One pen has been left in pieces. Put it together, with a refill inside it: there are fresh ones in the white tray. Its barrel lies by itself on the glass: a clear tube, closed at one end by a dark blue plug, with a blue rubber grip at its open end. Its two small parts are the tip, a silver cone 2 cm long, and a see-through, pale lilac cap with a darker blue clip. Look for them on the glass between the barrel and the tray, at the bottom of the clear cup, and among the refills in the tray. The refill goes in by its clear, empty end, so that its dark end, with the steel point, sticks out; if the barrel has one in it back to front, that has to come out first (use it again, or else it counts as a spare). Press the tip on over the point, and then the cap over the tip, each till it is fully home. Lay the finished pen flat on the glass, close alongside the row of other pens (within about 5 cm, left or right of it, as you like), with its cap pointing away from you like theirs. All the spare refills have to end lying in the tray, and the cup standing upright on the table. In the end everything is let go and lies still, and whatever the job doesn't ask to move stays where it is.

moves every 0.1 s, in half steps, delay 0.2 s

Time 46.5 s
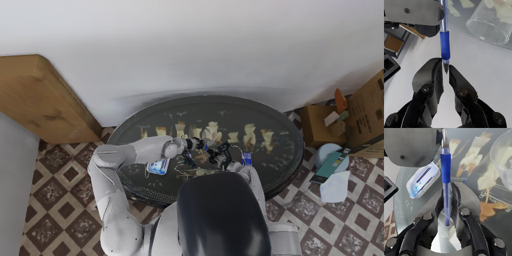C565 R525807353425527560563553556007e585777238 L529795364579554530441553561006e427711311

R498492504 L501512486
R500492504 L501510486
R500492504 L501510488
R500492504 L501510488
R500492504 L501512486
R500492504 L501512486
R500492504 L502504492496502502521
R500492504 L502498498496502502521
L482486491494500502515
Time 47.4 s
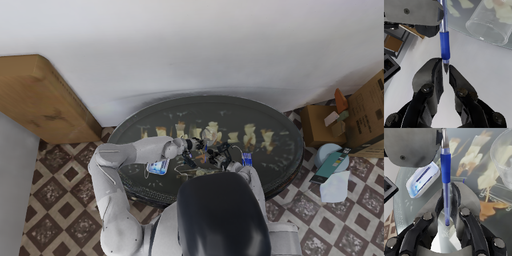C565 R524807353425527560563553556007e585777238 L529795363579555529441553561008e427710311

R500512494 L465470488494498502500
R540502492 L455492488482490509500
R580490492 L457514490473484513500
R564492499 L462538494467478518500
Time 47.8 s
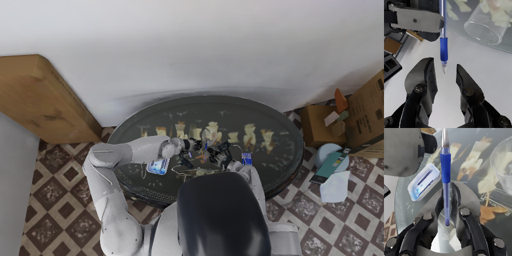C565 R525805354424525560563554557007e585776239 L524794361576559527438555556025e424707310

R522500501 L466552500463474520500
R500502496 L474562501463470522500
R500502498 L478568503465468524500
L482570503465466524500
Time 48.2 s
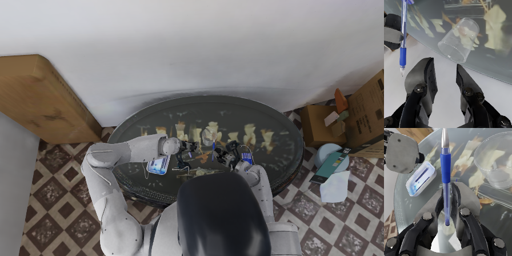C565 R535804353425526560563553556007e590776238 L515804360562575522422556529025e424707310

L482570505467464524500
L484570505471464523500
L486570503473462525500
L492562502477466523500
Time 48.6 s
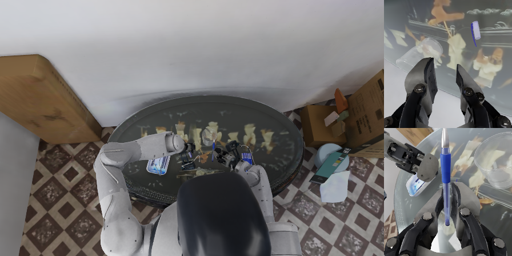C565 R535804353425526560563553556007e590776238 L509821360539591514409541489025e435714313

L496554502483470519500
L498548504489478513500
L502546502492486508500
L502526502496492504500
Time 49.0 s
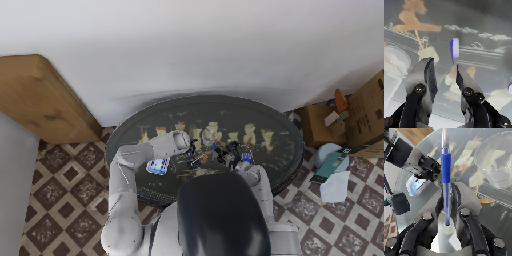C565 R535804353425526560563553556007e590776238 L507833360523597508410524465025e446721313

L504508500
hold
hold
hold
